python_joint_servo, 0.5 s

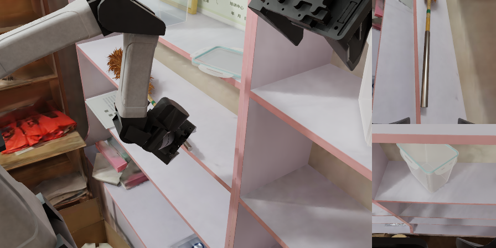R joints 0 72 72 -40 0 1, 341 -224 833, 77 0 -64, -1 -100 -1, 73. L joints -12 162 61 58 -46 -94, 455 224 385, 64 60 -48, 65 -9 75, 74. Camera 15 -466 988, 45 70 -55, 84 -54 0
right.servo_j([0.003, 1.249, 1.252, -0.696, 0.001, 0.013])
right.gripper.move(0.073)
left.servo_j([-0.203, 2.835, 1.063, 1.015, -0.797, -1.633])
left.gripper.move(0.074)

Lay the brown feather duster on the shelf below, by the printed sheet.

left.servo_j([-0.205, 2.857, 1.057, 0.983, -0.808, -1.636])
